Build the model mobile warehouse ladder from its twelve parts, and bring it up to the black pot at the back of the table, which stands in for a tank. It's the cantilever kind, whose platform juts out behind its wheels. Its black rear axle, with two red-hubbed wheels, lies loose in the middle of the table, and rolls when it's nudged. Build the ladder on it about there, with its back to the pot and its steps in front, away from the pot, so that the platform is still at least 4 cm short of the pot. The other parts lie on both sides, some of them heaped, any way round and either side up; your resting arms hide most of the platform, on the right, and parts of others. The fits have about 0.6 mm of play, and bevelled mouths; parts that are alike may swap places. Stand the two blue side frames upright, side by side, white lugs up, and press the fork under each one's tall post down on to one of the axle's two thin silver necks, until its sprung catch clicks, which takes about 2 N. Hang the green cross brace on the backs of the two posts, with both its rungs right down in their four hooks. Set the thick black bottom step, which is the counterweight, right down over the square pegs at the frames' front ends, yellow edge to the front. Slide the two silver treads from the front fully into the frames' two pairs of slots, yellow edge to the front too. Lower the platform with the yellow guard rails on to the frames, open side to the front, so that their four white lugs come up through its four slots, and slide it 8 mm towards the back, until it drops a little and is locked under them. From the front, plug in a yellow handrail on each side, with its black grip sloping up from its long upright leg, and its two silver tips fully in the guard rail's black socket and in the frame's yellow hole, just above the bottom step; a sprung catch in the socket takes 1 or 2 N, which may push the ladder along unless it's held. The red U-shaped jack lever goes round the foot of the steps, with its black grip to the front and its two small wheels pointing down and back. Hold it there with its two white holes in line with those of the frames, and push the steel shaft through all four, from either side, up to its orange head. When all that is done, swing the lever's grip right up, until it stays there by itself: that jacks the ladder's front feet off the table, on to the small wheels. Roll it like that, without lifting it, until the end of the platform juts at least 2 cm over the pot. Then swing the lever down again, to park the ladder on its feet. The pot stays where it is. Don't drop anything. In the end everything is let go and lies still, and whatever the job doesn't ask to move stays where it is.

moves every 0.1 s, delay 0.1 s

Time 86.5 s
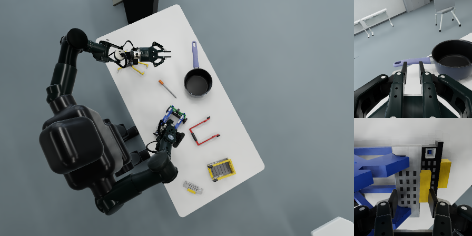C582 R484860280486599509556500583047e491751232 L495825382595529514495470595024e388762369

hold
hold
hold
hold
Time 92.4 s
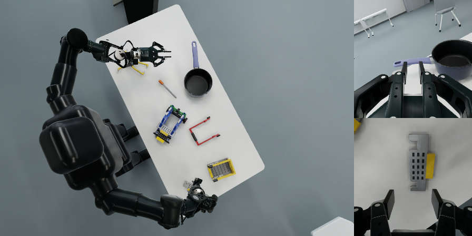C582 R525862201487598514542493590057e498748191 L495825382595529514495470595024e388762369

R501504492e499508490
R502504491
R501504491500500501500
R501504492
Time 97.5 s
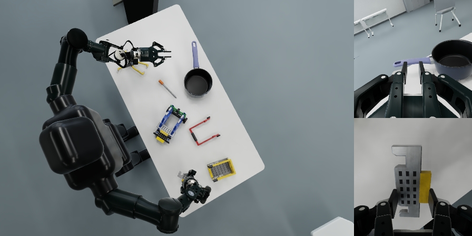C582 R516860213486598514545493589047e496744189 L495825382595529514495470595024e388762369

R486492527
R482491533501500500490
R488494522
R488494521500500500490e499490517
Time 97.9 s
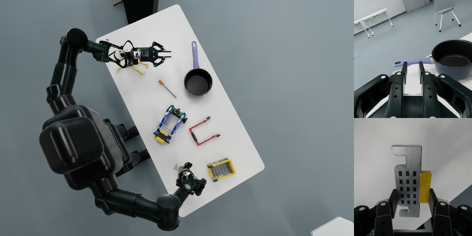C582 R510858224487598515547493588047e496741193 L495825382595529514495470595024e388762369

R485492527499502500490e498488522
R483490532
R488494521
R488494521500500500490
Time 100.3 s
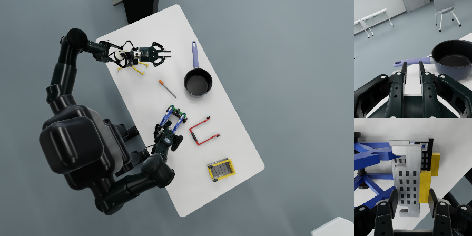C582 R483848278489598515555493583047e487735230 L495825382595529514495470595024e388762369

R503505505
R503505505
R503505505
R502504503e504508499
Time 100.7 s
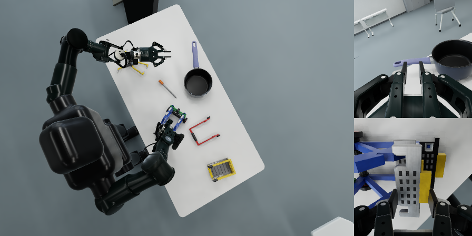C582 R485850281488598515555493583047e487738232 L495825382595529514495470595024e388762369

R501502501e504506497
hold
hold
hold
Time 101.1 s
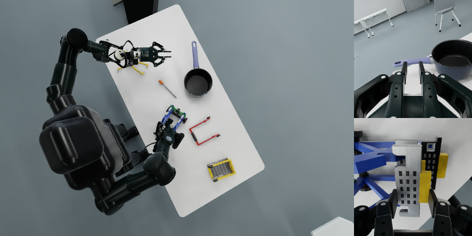C582 R485851281488598515555494583047e488740232 L495825382595529514495470595024e388762369

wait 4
R503500503
R505500507501500499490
R504501509
R503502508
R502502505
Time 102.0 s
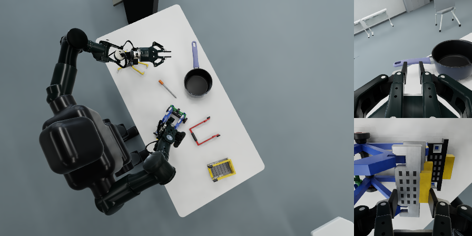C582 R487851283489598516555492583047e488740233 L495825382595529514495470595024e388762369

R502502505
R502502505
R502501504
R502501505
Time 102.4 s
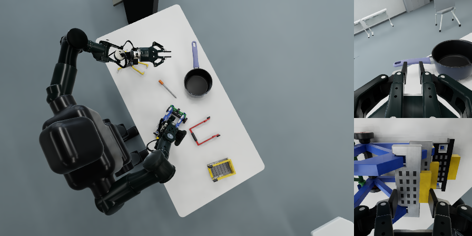C582 R488851285489598516555492583047e488742234 L495825382595529514495470595024e388762369

R503501506
R502501505
R501500502
hold
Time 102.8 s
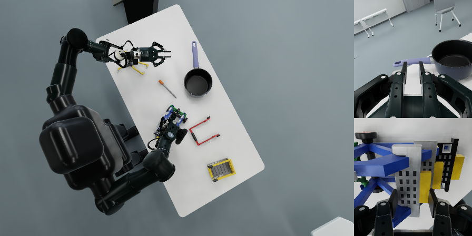C582 R489851287489598516555493583046e488743235 L495825382595529514495470595024e388762369

hold
hold
R500500500500500500514
R500500500500500500507
R500500500500500500505
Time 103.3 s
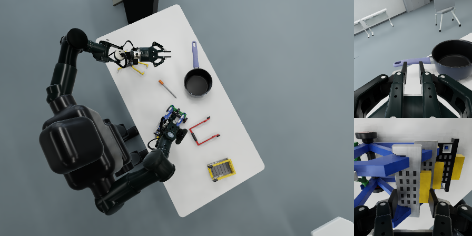C582 R489851287489598516555492583051e488743235 L495825382595529514495470595024e388762369

hold
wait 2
R501500503
R503500505
R504501506
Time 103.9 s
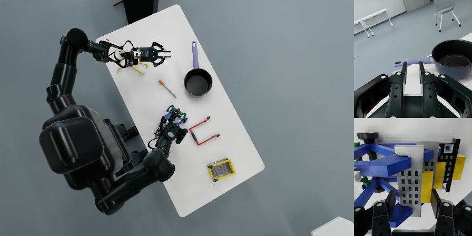C582 R490851288489598516555492583053e487743235 L495825382595529514495470595024e388762369

R503502506
R501501503
hold
hold
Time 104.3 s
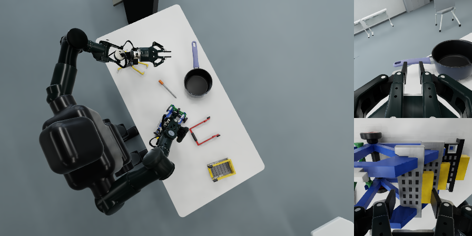C582 R491851289489598516555493583053e487744236 L495825382595529514495470595024e388762369

hold
R500494499
R500488497
R501478496
R502472496
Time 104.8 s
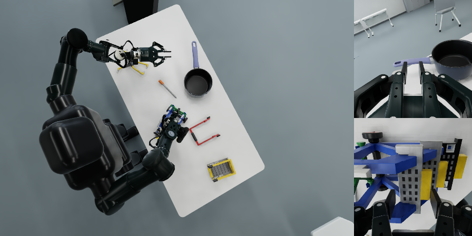C582 R490848289489598516555493583053e487742235 L495825382595529514495470595024e388762369

R510471492500498498500
R516473487499495496500
R523481481498493494466
R528488478498490492466
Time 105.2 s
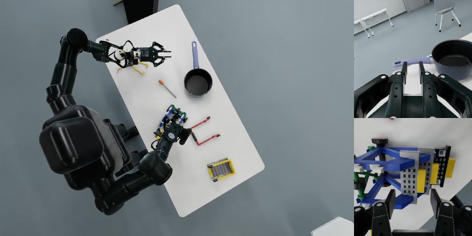C582 R495838284491598515551492586048e485733232 L495825382595529514495470595024e388762369

R526493478499491493478
R527494478499492493495
R527495477498491493500
R528496476498491493500
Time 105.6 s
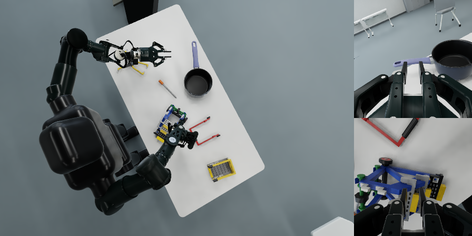C582 R506835276500599512536489592020e484728229 L495825382595529514495470595024e388762369

R516498486499495497500
R516500486499495497500
R523500480499492494500e498495498
R528501475499491493500e498495497
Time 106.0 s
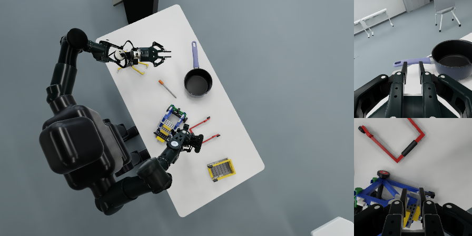C582 R515834269506599511525488596020e484727226 L495825382595529514495470595024e388762369

R528501476498490492500
R527502476498491493500
R526503476498491494500
R515503485499495497500
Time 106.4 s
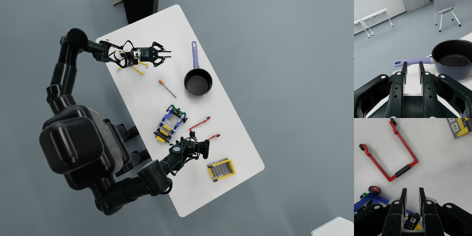C582 R527835259516598510509488599020e485726224 L495825382595529514495470595024e388762369

R515504485499496496500
R523506481499492494500
R527508475498491494500
R516505484499495496500
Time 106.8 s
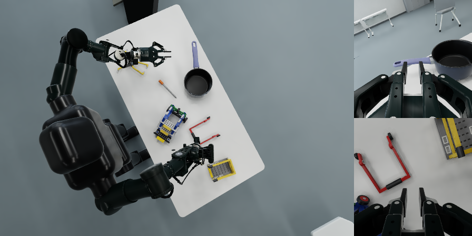C582 R535836252523597510497490599020e487727222 L495825382595529514495470595024e388762369

R515506485499496496500
R522508480499492494500
R527510475498491493500
R516507484499496497500
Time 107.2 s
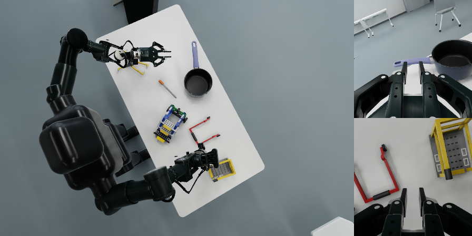C582 R544839245529595512485492599020e489729219 L495825382595529514495470595024e388762369

R515508485499496497500
R520509483499493495500
R519510481499494495500
R515508485499496496500
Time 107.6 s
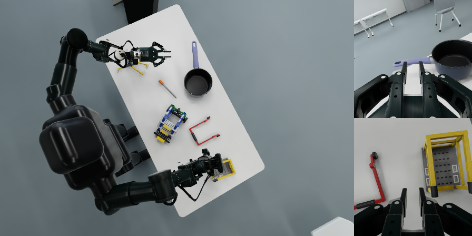C582 R550841240533593513477495597020e492733217 L495825382595529514495470595024e388762369

R508505491
R507505492499498499500
R508505492499497498500
R507505491500498498500
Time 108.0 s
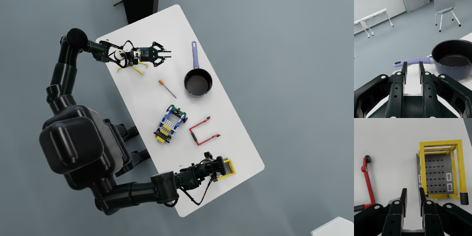C582 R555844235537592514471497596020e493736215 L495825382595529514495470595024e388762369

R506504494500498498500e504505492
R506504494
R506504494500499499500
R505504494
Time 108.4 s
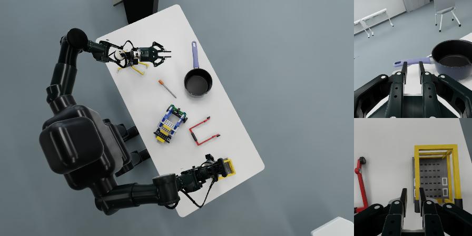C582 R558845233538591515468498595020e495738213 L495825382595529514495470595024e388762369

R505503494499499499500
R503502496
R501501498
hold
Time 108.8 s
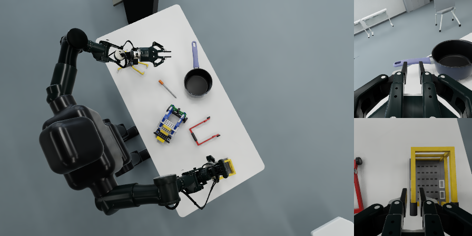C582 R559846232539591514467499594020e495739213 L495825382595529514495470595024e388762369

hold
R502511500
R504520501
R501518501
R501515501
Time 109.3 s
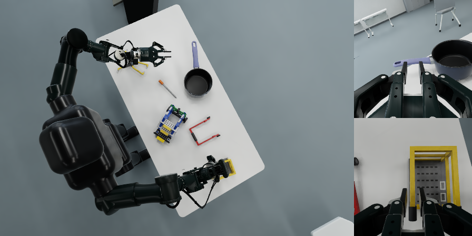C582 R560850232539591514467499594020e496743213 L495825382595529514495470595024e388762369

R502514502
R501514502
R500508501
R501507501
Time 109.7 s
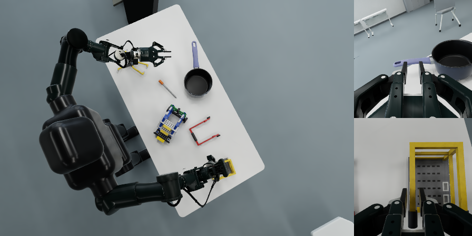C582 R561855232539591514467500594020e497747214 L495825382595529514495470595024e388762369

R501507502
R500508502
R500505501
R500506501
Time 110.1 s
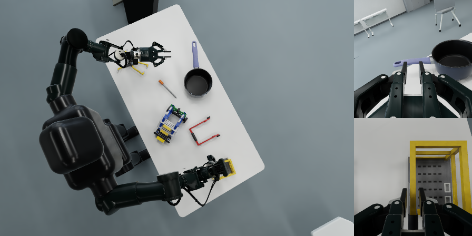C582 R562858232539591514467500594020e497750215 L495825382595529514495470595024e388762369

R500507501
R500506501
R500503501501500500480
R499501501501500500480
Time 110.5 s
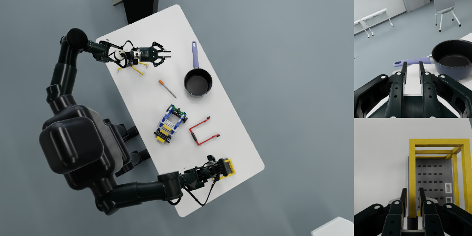C582 R562860232539591514467499594015e498752215 L495825382595529514495470595024e388762369

R499501500500500500490
R499501500500500500491
R499501500500500500491
hold
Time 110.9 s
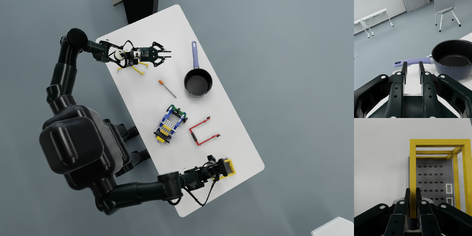C582 R562860233540591515467499594010e498752215 L495825382595529514495470595024e388762369

hold
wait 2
R498490500
R497479499
R498468500
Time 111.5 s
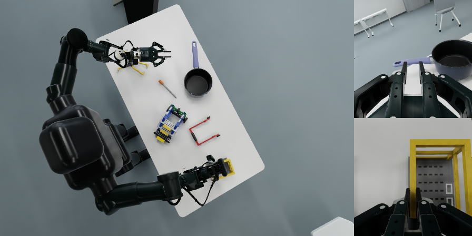C582 R560858233539591515467499594010e497750214 L495825382595529514495470595024e388762369

R498462502501499498491
R492463515503496499491
R488465527505495499491
R486471531505494499491
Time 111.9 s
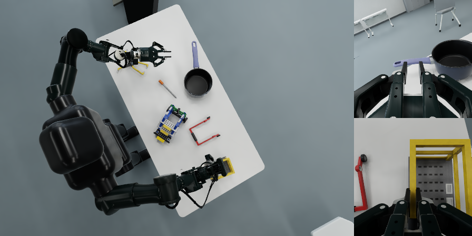C582 R558847234538591517465498594010e495739213 L495825382595529514495470595024e388762369

R486475530505494499491
R486479530504494499491e493484497
R492485521503496499491e496490496
R492485518503496499491
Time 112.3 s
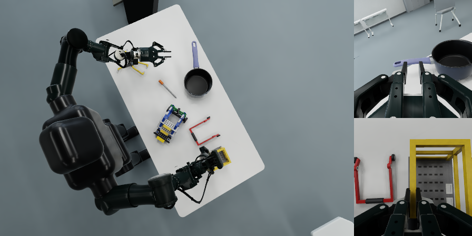C582 R550838247536590526456492590010e491730213 L495825382595529514495470595024e388762369

R487483522503495499491
R483480529504494499491
R490486520502496499491
R489487518501495500491
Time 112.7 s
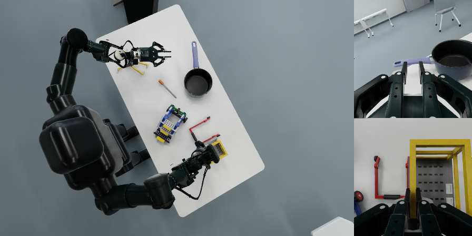C582 R544832255534589532451488586010e489726214 L495825382595529514495470595024e388762369

R483485522502494500491
R480481528503493500491
R488487519502496499491
R488487518501496499491
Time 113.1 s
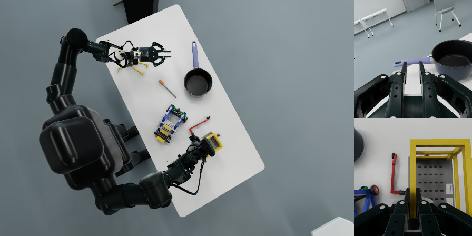C582 R537828263531588536445486582010e486722215 L495825382595529514495470595024e388762369

R482486521501494500491
R478483527501493500491e492490501
R486488517501495499491e495494499
R486489517501495499491
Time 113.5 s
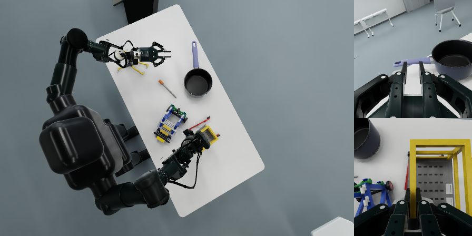C582 R530823271527588538439485578010e483719216 L495825382595529514495470595024e388762369

R481487521500494499491
R476485526500493499491
R485489517500495499491
R485491517499495499491
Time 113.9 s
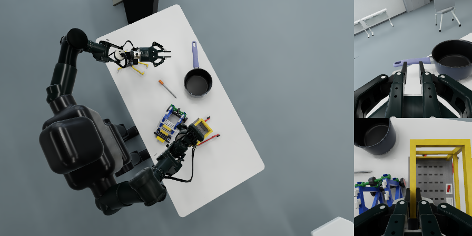C582 R522819278524588541433485573010e480716218 L495825382595529514495470595024e388762369

R480490521498494499491
R476487526498493498491
R486490517499495498491
R486492518499495498491e496499505
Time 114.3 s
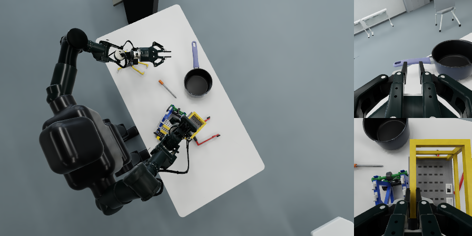C582 R512816286521589540427487567010e475714223 L495825382595529514495470595024e388762369

R481492523498494497491e495500508
R475491528498493497491
R485493518498496498491
R486494518498496497491
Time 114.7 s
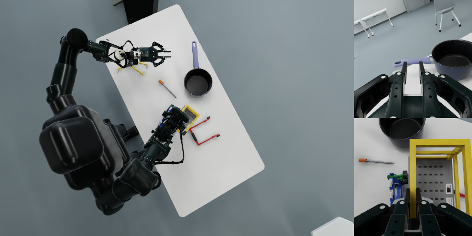C582 R504814294520590539422491561010e473714227 L495825382595529514495470595024e388762369

R483495522497495496491e497504511
R479495525498494497491e499506510
R488497516499496499491
R492503512499498499491
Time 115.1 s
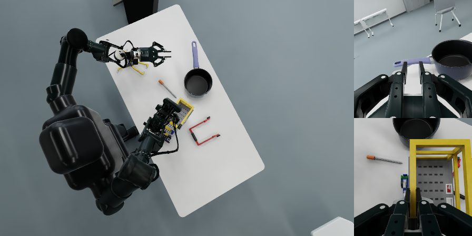C582 R496812302520591536417496556010e471715231 L495825382595529514495470595024e388762369

R493506512499498498491
R492506512499498498491e508511506
R496503508e512510499
R499504504
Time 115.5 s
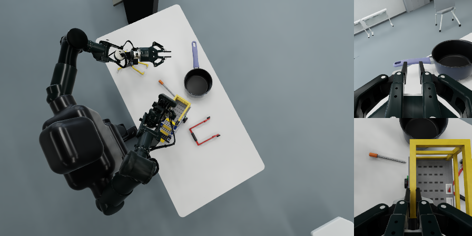C582 R493815306521591535416499554010e471718234 L495825382595529514495470595024e388762369

R503505502
R503506501
R502507501e509508498
R501507501e510509498
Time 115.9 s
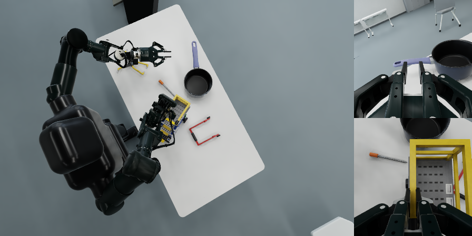C582 R493817306521591535416499554010e473720235 L495825382595529514495470595024e388762369

R500507501
R501504501
R502501501
R502499501
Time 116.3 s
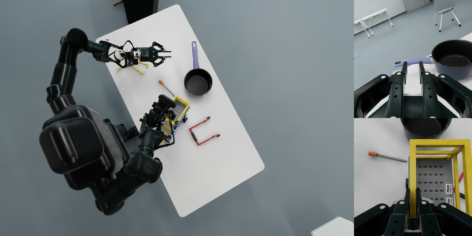C582 R493820306521591535416499554010e476723234 L495825382595529514495470595024e388762369

R502499501
R502499501
R502499501
R502499501
R501499501
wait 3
R501502501
R501504501
R501507500
R500508500
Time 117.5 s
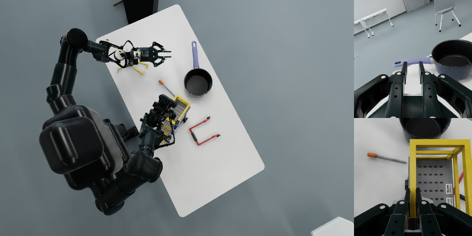C582 R493820307522591536416499554010e476723235 L495825382595529514495470595024e388762369

R499506500
R498506500
R499508499e508508499
R499506499e508507498
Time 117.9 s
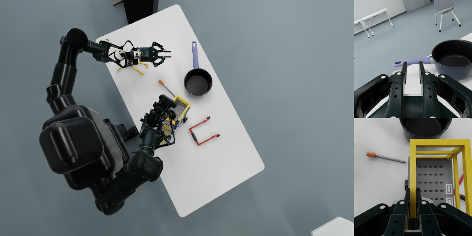C582 R493822307522591536416499554010e477724236 L495825382595529514495470595024e388762369

R499503499
hold
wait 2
R499501499500500500514
R499501499500499500508
